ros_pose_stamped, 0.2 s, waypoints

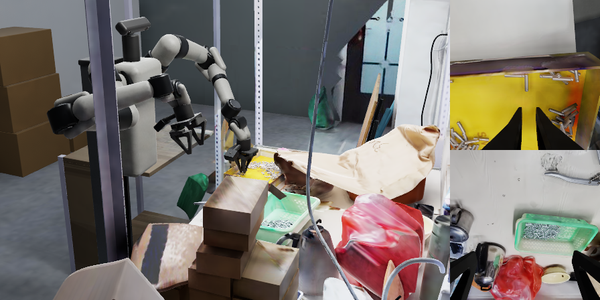R 305 -197 286, 31 -1 -95, 1 100 -1, 90. L 331 220 49, 0 0 -100, -97 24 0, 13. Camera 913 -1593 828, -32 88 -34, 94 34 0
right_pose: {position: {x: 0.3050, y: -0.1969, z: 0.2863}, orientation: {x: 0.005, y: 0.987, z: -0.004, w: 0.158}}
right_gripper: {position: 0.0896}
left_pose: {position: {x: 0.3308, y: 0.2197, z: 0.0486}, orientation: {x: 0.617, y: -0.787, z: -0.001, w: 0.003}}
left_gripper: {position: 0.0129}

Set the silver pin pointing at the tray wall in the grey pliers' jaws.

right_gripper: {position: 0.0893}
left_pose: {position: {x: 0.3317, y: 0.2179, z: 0.0433}, orientation: {x: 0.619, y: -0.785, z: -0.001, w: 0.001}}
left_gripper: {position: 0.0139}
